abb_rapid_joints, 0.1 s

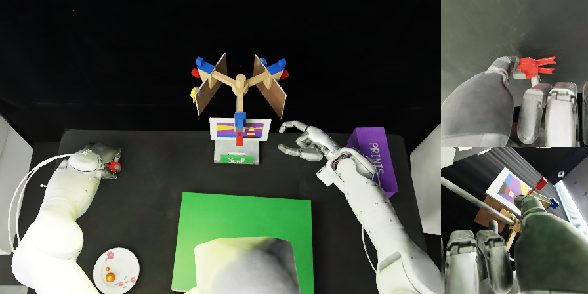R joints 57 -36 35 58 -67 12 17, 594 -122 191, 5 96 -29, -99 9 12, 45, tips -52 -70 200, -47 -123 200, -22 -77 99, -1 -79 92, 17 -86 81. L joints 96 -43 -50 49 -75 -4 9, 566 407 33, -1 -1 -100, 99 13 -1, 32, tips -46 78 196, -45 120 198, -20 76 100, 0 77 94, 19 84 83. Camera 49 44 1232, 45 1 -90, 2 -100 -1
T_ROB_R: MoveAbsJ [57.2,-35.6,34.5,58.5,-67.4,11.6,17.1], vmax, fine, tool0;
T_ROB_R: g_MoveTo 45.4;
T_ROB_R: Set_thumb [-51.5,-70.2,200.1];
T_ROB_R: Set_index [-46.8,-122.7,199.9];
T_ROB_R: Set_middle [-21.6,-77.0,99.5];
T_ROB_R: Set_ring [-1.2,-79.3,92.0];
T_ROB_R: Set_little [16.6,-85.6,80.7];
T_ROB_L: MoveAbsJ [96.2,-42.9,-49.9,49.4,-74.9,-3.7,9.1], vmax, fine, tool0;
T_ROB_L: g_MoveTo 31.9;
T_ROB_L: Set_thumb [-46.3,78.3,196.3];
T_ROB_L: Set_index [-45.5,119.9,197.6];
T_ROB_L: Set_middle [-20.3,75.8,100.0];
T_ROB_L: Set_ring [-0.1,77.5,93.9];
T_ROB_L: Set_little [18.8,84.4,83.1];

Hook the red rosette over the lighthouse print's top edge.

T_ROB_R: g_MoveTo 47.6;
T_ROB_R: Set_thumb [-51.3,-70.8,200.0];
T_ROB_R: Set_index [-46.5,-122.1,199.8];
T_ROB_L: MoveAbsJ [98.0,-43.9,-50.3,51.1,-75.4,-2.9,8.7], vmax, fine, tool0;
T_ROB_L: g_MoveTo 18.6;
T_ROB_L: Set_thumb [-46.6,77.7,196.5];
T_ROB_L: Set_index [-45.6,120.1,197.6];
T_ROB_L: Set_middle [-20.4,76.0,99.9];
T_ROB_L: Set_ring [-0.1,77.5,93.8];
T_ROB_L: Set_little [18.7,84.5,83.0];
